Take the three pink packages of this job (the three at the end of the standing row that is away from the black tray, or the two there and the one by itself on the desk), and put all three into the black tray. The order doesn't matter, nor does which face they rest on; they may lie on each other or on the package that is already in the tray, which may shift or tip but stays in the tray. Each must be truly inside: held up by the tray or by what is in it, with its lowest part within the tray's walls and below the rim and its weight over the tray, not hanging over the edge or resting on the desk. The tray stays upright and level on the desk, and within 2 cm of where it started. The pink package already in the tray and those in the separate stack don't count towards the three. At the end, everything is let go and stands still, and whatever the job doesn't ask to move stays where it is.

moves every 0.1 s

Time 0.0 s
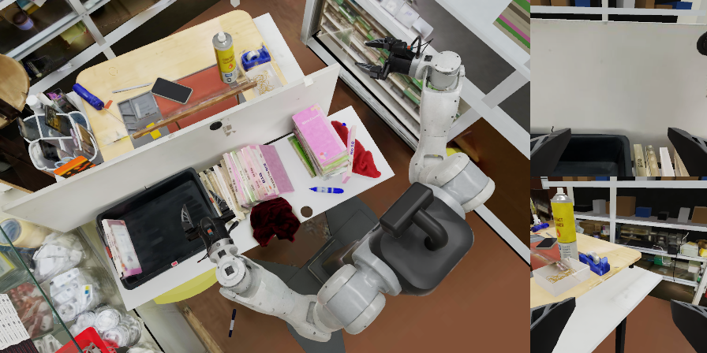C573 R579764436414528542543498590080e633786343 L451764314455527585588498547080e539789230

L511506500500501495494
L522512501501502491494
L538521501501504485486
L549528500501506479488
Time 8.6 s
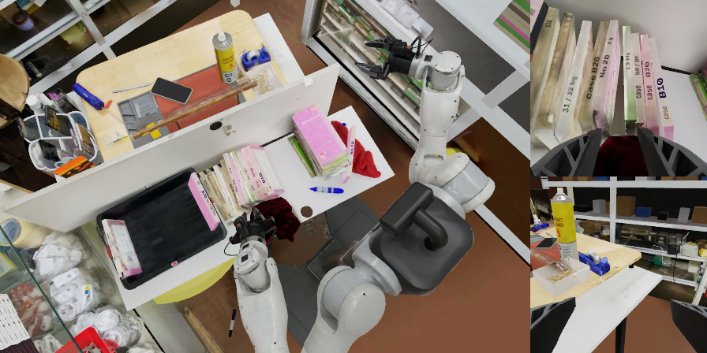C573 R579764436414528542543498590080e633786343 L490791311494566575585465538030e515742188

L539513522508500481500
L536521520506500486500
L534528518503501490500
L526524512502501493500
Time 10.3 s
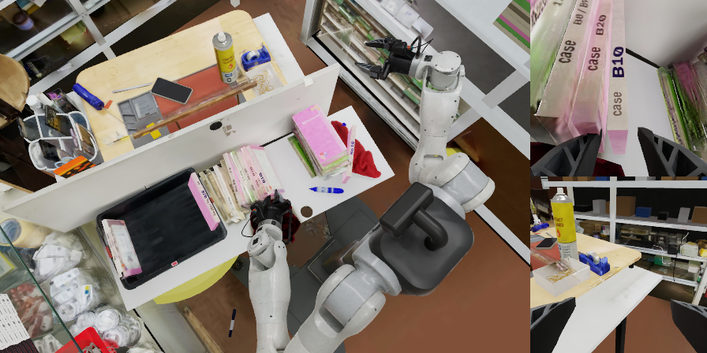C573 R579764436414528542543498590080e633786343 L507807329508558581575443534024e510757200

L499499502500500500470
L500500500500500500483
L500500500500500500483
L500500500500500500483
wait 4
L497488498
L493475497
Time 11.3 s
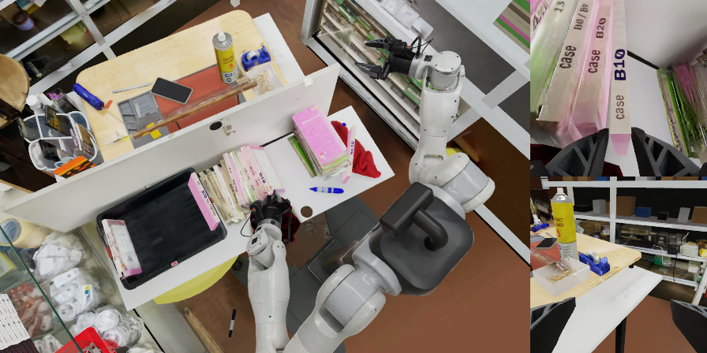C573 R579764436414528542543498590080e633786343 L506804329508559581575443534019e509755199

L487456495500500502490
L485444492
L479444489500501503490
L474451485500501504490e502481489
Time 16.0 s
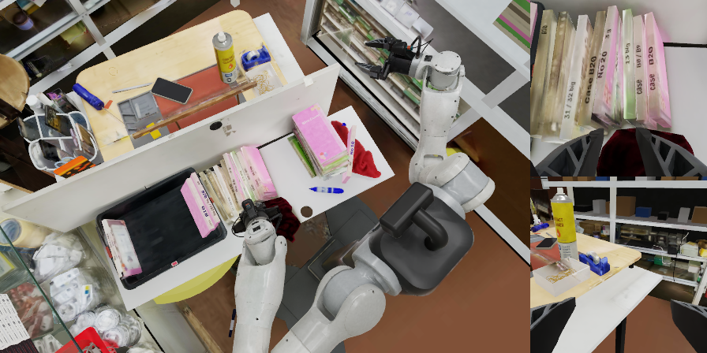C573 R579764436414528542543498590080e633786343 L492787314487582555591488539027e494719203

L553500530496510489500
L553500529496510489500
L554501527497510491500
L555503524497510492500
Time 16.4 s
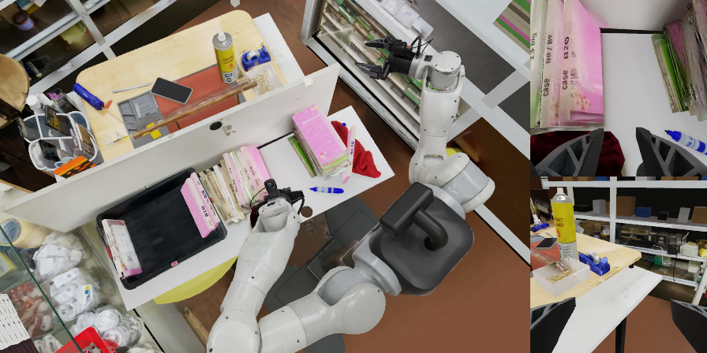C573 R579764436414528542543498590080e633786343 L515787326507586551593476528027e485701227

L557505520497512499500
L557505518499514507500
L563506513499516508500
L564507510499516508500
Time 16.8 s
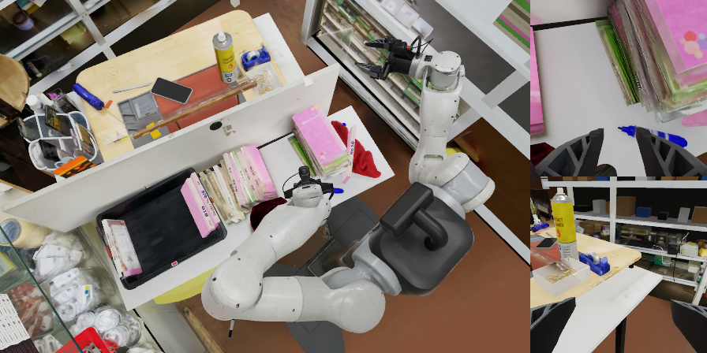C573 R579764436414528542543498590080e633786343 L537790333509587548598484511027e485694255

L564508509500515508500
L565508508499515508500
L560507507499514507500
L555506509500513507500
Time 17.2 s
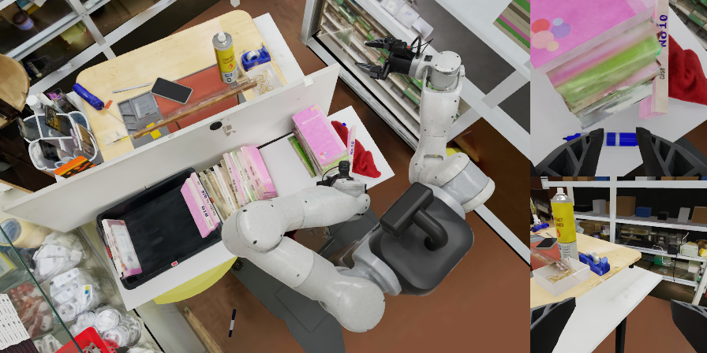C573 R579764436414528542543498590080e633786343 L562793337507589545600496492027e495693283

L541505506500509505504e533500542
L529502505500506503500
L512500503500503502500
L504499502
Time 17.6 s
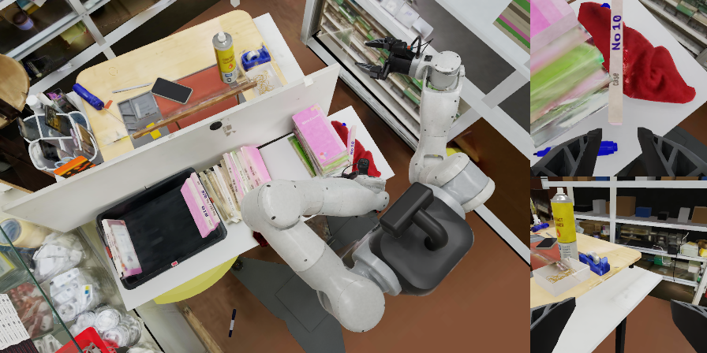C573 R579764436414528542543498590080e633786343 L571794339507589545599500484030e504694294

hold
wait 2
L500509503
L499517507
L498522508
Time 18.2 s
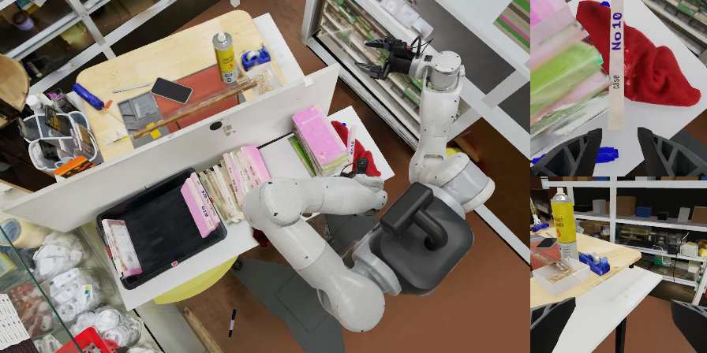C573 R579764436414528542543498590080e633786343 L571797340507589545599500484030e505695296

L499522508
L501520507
L501518507e513501510
L500510504500500500471e510496506
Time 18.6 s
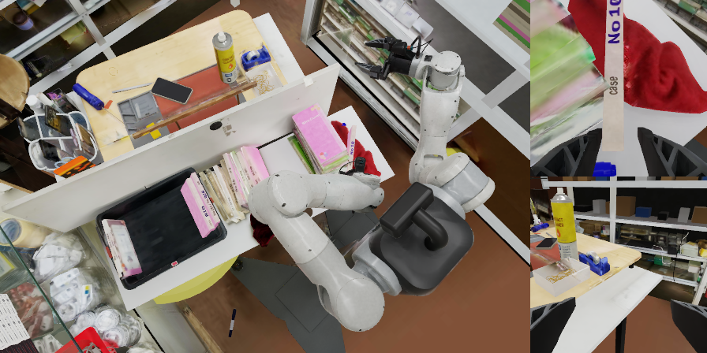C573 R579764436414528542543498590080e633786343 L572805344508589545599500484023e508699300

L497503502500500501471
L499500501500500500484
L499500500500500500490
L499500500500500500490
L499500500500500500490
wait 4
L504500499
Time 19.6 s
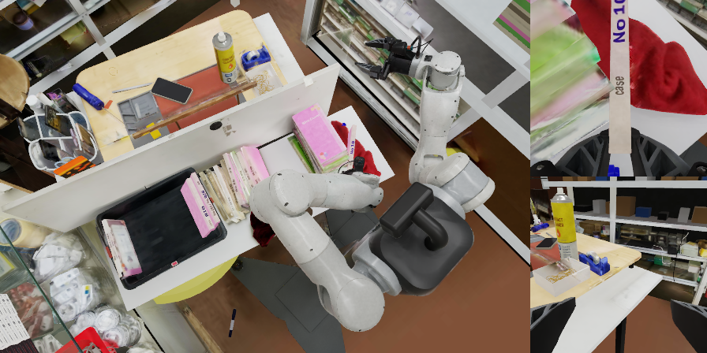C573 R579764436414528542543498590080e633786343 L571805344507589545599500484011e509698300

L507500498
L509494498
L508489499e507489500
L506477500e504481494
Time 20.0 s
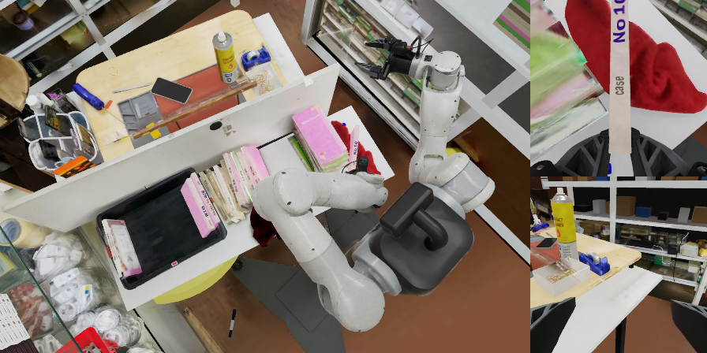C573 R579764436414528542543498590080e633786343 L574802343507589544599500484011e510695300

L504467502
L503452506500501496490
L503442508500500492490
L502435512501499490490
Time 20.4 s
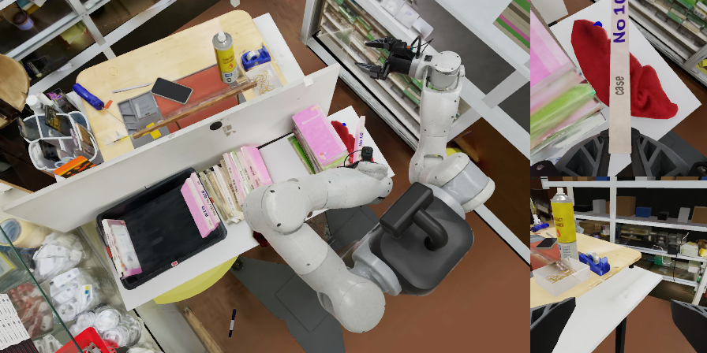C573 R579764436414528542543498590080e633786343 L575783344514590542598493484011e505687290

L502435511500500489490
L492443509500499490490
L483452506501497492490e486482458
L467470497501492496490e490481456
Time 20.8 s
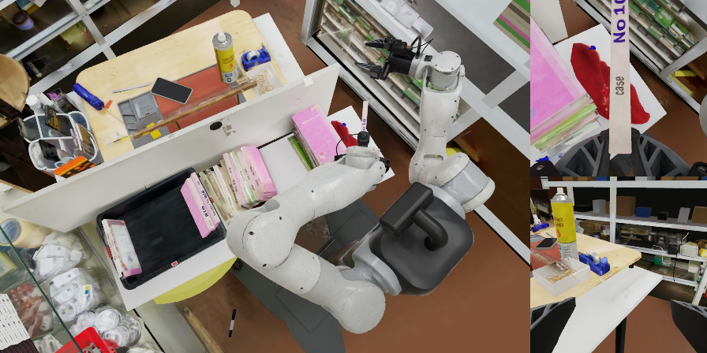C573 R579764436414528542543498590080e633786343 L570763346524587542597480487011e497681273

L452484492501488501490
L444496484500487503490
L441501481500487503490
L440503480500487502490e487507448
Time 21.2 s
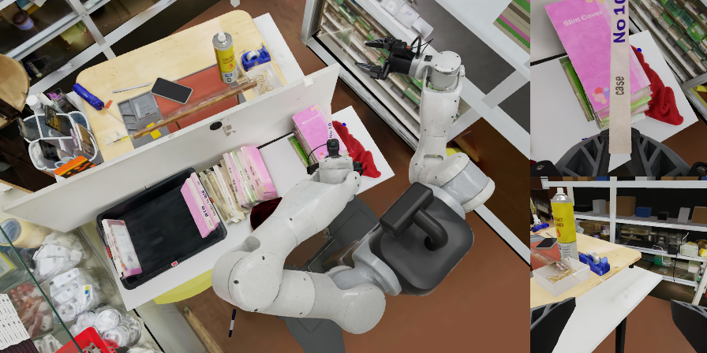C573 R579764436414528542543498590080e633786343 L547761340513588546598483505011e491681253

L440503480500486502490e490510449
L439503480500486502490
L440503479500487502490
L441504477499489502490
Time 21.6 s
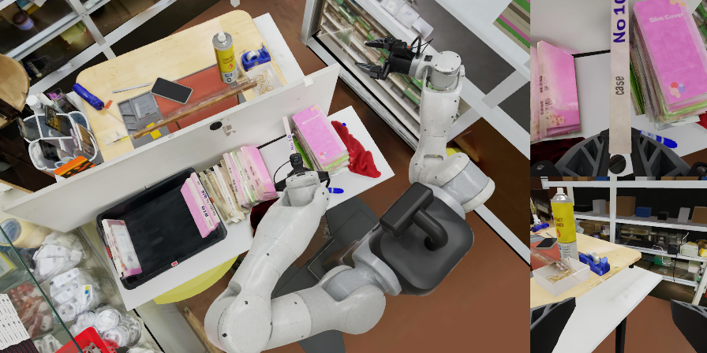C573 R579764436414528542543498590080e633786343 L522762331502588547596486522011e488688233

L442504476499490502490
L442504475500492502490
L443504474500494502490
L443505473499494501490
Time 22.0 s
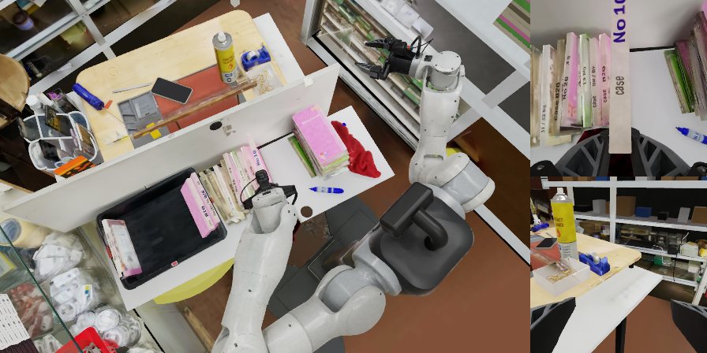C573 R579764436414528542543498590080e633786343 L502764321495589546595490530011e489700216

L443504472499494501490e511531466
L443504472500494502490
L443504472500494502490
L444505472500494502490
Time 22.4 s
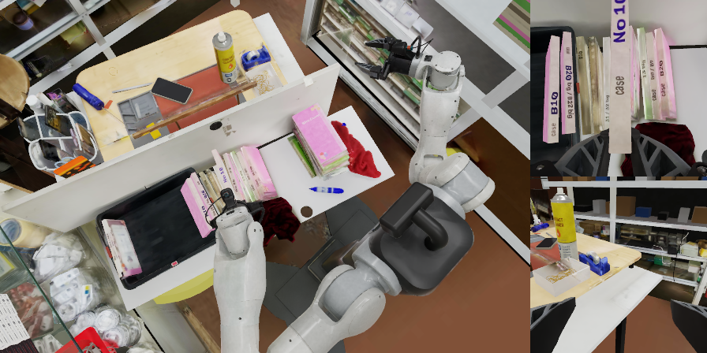C573 R579764436414528542543498590080e633786343 L477766308489589544592493537011e494711204

L442503472500494502490
L434503466499493504490e516471488
L426503461499492504490e514478491
L434506463498492503490
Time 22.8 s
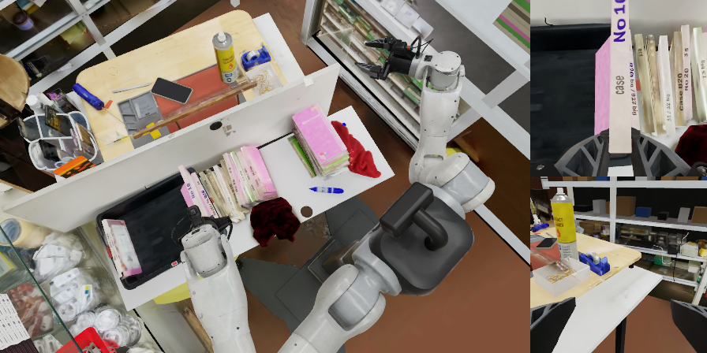C573 R579764436414528542543498590080e633786343 L453768296482589542590498544011e498705200

L444509471499493503490
L461524480500496502490
L473536486e496496506
L489552492e493499508
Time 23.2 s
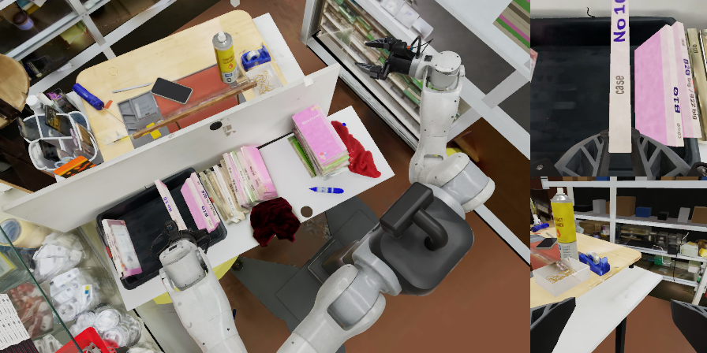C573 R579764436414528542543498590080e633786343 L438779289477588541588500548011e497707200

L495562493
L502557497
L502547498e491508509
L500533499e492495512
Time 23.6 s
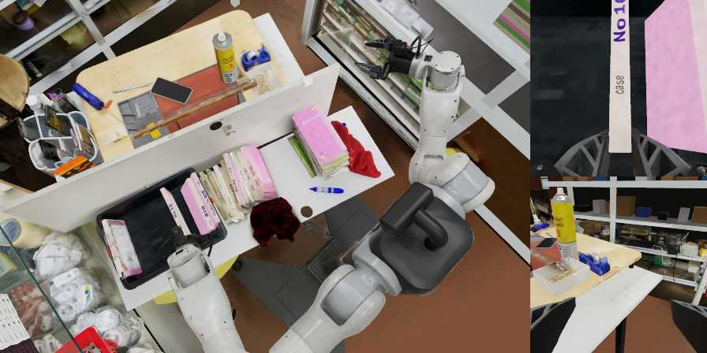C573 R579764436414528542543498590080e633786343 L438799289478588541588500548011e494712203

L501526496
L500514498
L499505499
L498499500
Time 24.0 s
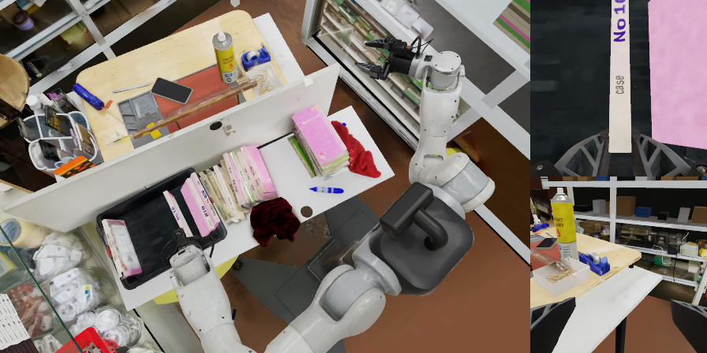C573 R579764436414528542543498590080e633786343 L438804288478589540588500548011e492711205

hold
hold
hold
hold
L499500500500499500514
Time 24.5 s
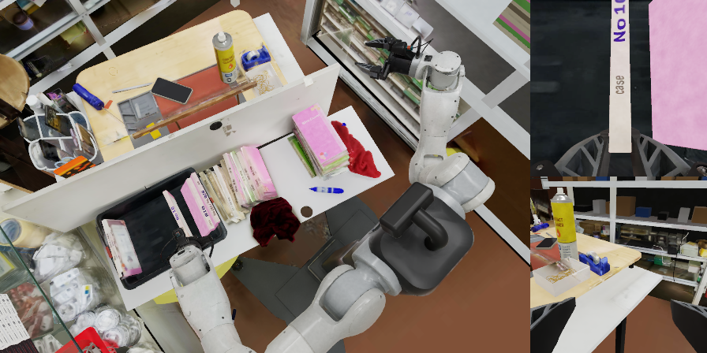C573 R579764436414528542543498590080e633786343 L438804288478589540588500548012e492711205

L500500500500499500512
L500500500500500500509
hold
hold
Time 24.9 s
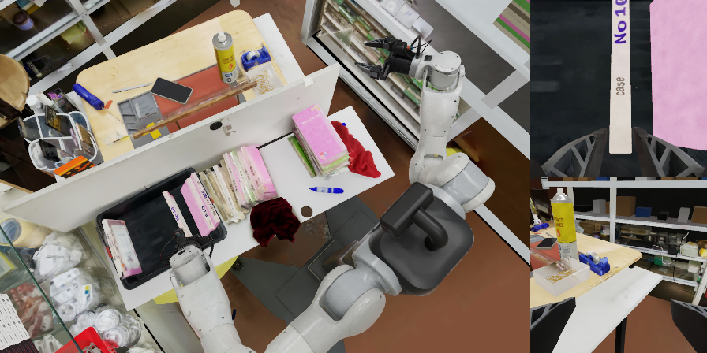C573 R579764436414528542543498590080e633786343 L438804288478589540587500549022e492711205

hold
L503488495
L506476489
L509461490
L509450483
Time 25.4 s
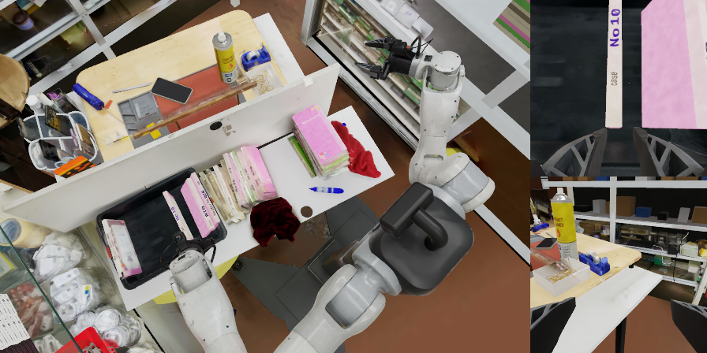C573 R579764436414528542543498590080e633786343 L441793284479589541587499549022e497705201

L505460480
L505474486
L503487494
L501496498
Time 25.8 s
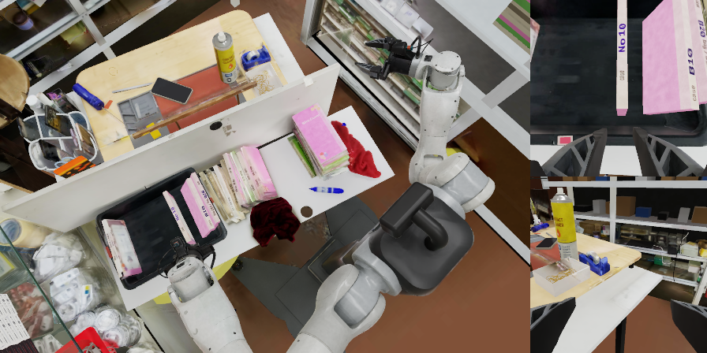C573 R579764436414528542543498590080e633786343 L442784279477589540587500549022e503691201

hold
hold
hold
hold
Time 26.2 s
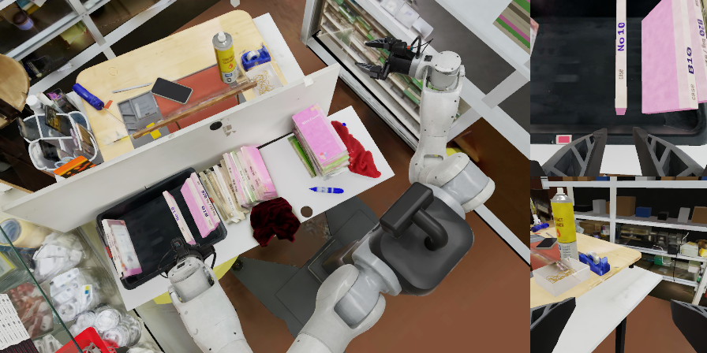C573 R579764436414528542543498590080e633786343 L442784279478589540587500549022e503691201

hold
hold
hold
hold
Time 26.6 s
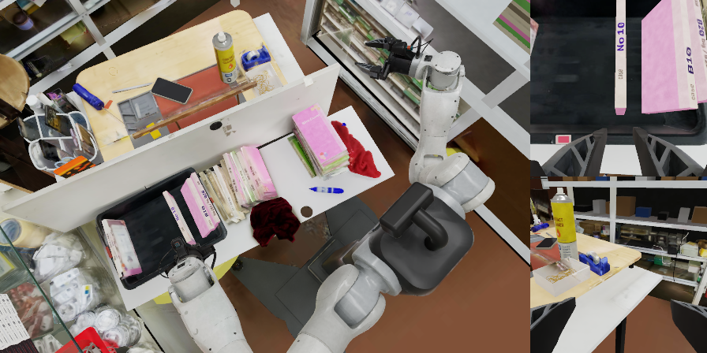C573 R579764436414528542543498590080e633786343 L443784279478589540587500549022e503691201

hold
hold
hold
hold
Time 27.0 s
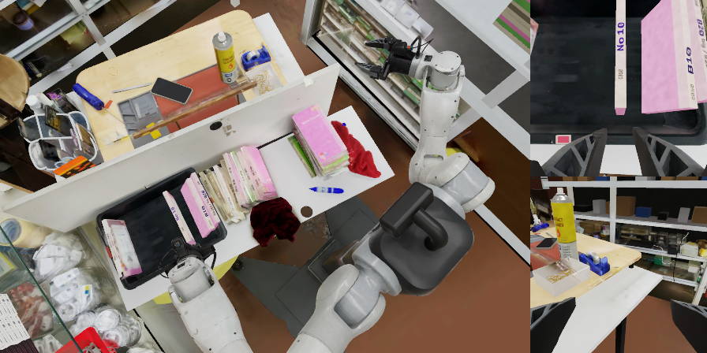C573 R579764436414528542543498590080e633786343 L443784279478589540587500549022e503691201

done
